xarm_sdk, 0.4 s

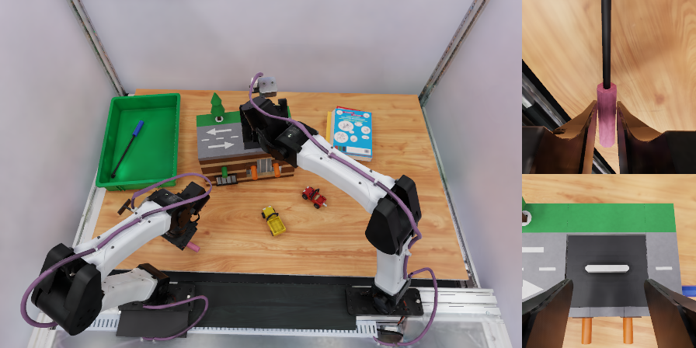R 411 27 244, 86 14 -50, 17 -99 1, 70. L 146 247 56, 16 30 -94, 88 -47 0, 16. Camera -164 19 960, 51 1 -86, 2 -100 0
right.set_servo_cartesian([411.3, 26.9, 244.2, 179.3, -60.3, 10.2])
right.set_gripper_position(661)
left.set_servo_cartesian([145.6, 246.9, 56.1, -179.9, -19.9, 62.2])
left.set_gripper_position(147)

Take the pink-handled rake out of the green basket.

right.set_servo_cartesian([411.4, 26.7, 244.2, 179.4, -60.2, 10.2])
right.set_gripper_position(662)
left.set_servo_cartesian([146.3, 245.5, 17.1, -180.2, -18.3, 60.7])
left.set_gripper_position(0)
